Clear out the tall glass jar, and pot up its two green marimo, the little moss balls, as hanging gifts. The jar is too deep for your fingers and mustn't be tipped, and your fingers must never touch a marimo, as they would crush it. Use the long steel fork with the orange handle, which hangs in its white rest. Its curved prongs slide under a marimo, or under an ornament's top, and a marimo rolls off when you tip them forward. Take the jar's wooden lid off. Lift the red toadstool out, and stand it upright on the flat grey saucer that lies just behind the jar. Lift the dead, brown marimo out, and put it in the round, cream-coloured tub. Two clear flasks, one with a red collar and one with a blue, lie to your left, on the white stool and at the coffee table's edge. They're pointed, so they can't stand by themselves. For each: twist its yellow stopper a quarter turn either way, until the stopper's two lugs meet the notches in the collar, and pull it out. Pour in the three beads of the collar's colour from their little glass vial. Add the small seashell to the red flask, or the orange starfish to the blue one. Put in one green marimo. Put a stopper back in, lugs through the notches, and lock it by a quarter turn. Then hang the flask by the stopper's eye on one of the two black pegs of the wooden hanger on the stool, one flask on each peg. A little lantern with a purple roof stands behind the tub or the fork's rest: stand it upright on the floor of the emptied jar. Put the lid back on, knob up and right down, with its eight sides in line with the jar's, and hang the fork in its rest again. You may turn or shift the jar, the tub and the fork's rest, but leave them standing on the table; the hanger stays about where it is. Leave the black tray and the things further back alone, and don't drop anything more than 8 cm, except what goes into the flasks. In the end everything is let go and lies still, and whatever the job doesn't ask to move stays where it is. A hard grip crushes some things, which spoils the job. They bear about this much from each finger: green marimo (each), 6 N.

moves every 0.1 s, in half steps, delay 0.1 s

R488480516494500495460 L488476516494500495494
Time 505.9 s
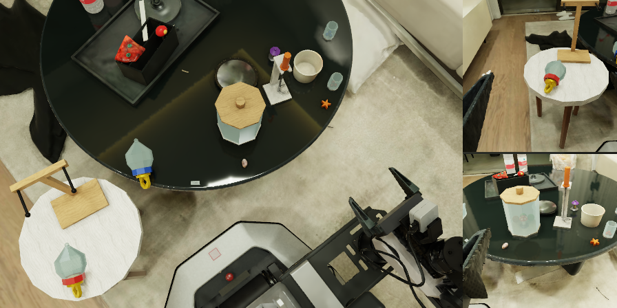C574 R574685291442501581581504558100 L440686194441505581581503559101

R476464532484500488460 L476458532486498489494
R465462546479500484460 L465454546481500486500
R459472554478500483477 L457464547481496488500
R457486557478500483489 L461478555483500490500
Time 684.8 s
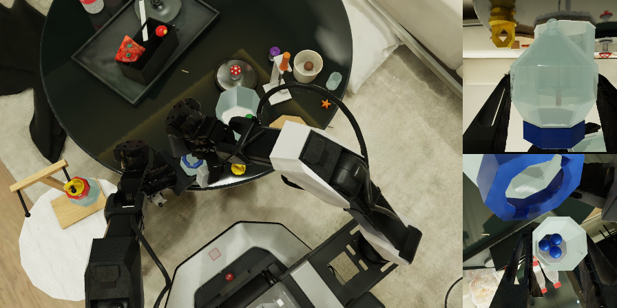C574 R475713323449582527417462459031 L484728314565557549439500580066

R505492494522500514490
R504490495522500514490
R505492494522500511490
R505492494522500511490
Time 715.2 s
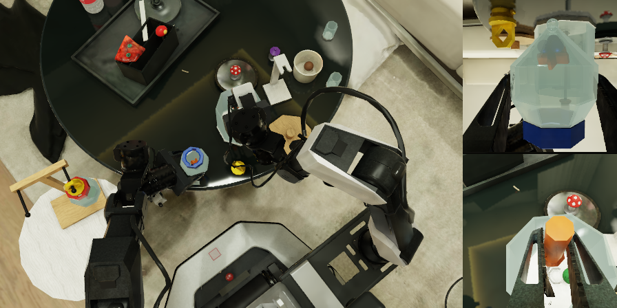C574 R507707349465541584593501538016 L484728314565557549439500580066

R503504500
hold
hold
R507502500
R512504501
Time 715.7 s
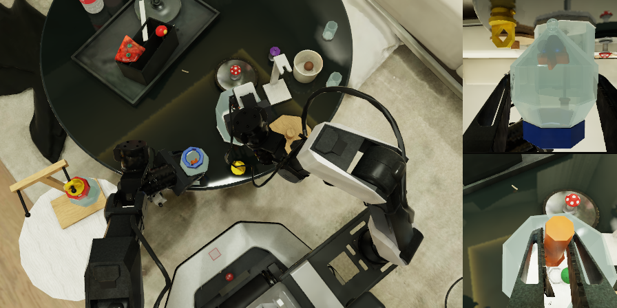C574 R508707349465541584593501538016 L484728314565557549439500580066

R515502504
R516502505
R518502506
R514502505
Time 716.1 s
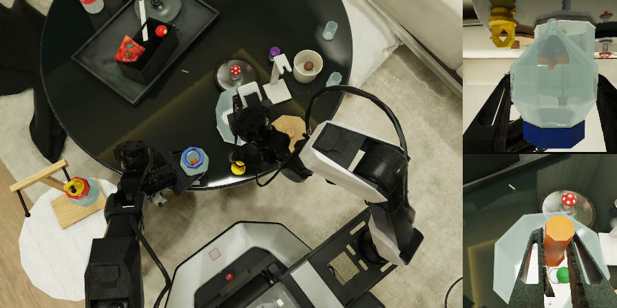C574 R510708349465541584592501538016 L484728314565557549439500580066

R510502503
R510502503
R509502502
R504502501
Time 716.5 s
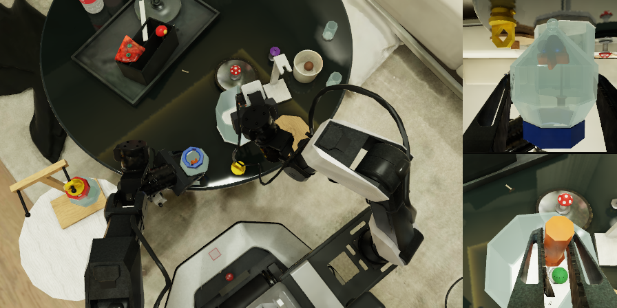C574 R512708350465541584592501538016 L484728314565557549439500580066

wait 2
R501498498
R502494501
R500486500
R499480502
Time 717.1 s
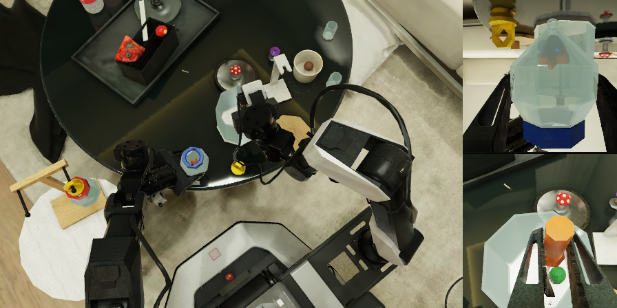C574 R512708350465542584593500538016 L484728314565557549439500580066

R493468502
R490460500
R482446497
R478434493
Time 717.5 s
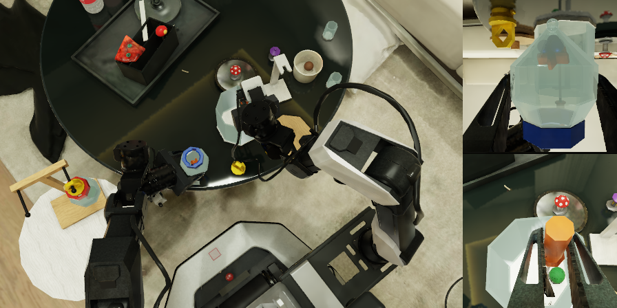C574 R512705350466543584593499538016 L484728314565557549439500580066

R473412492
R472396491
R479376494504498505490
R488364499504498505490
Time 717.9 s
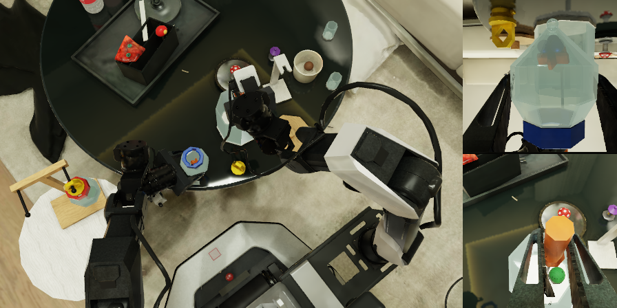C574 R508690349466544583592499538016 L484728314565557549439500580066

R482386484502488507490
R471414468501476508490
R463456452497466508490
R460476447495462506490
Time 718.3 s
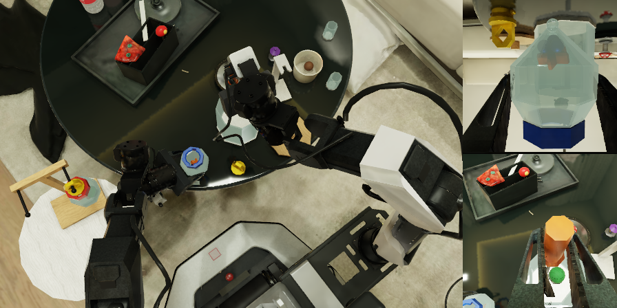C574 R504672345456543579588502548016 L484728314565557549439500580066

R458486446495460506490
R461490445495462506490
R461492445494462505490
R461490445495462506490
